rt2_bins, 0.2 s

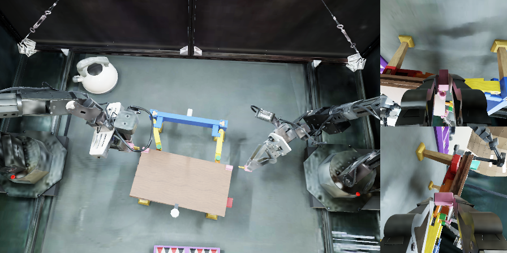R 3 -182 115, -56 79 -24, -32 6 95, 26. L 40 157 129, -21 -50 -84, 98 -15 -16, 13. Camera -184 -12 924, 35 0 -94, 4 -100 1

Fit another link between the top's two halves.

0 125 130 131 129 141 128 255 128 128 128 128 128 128 255
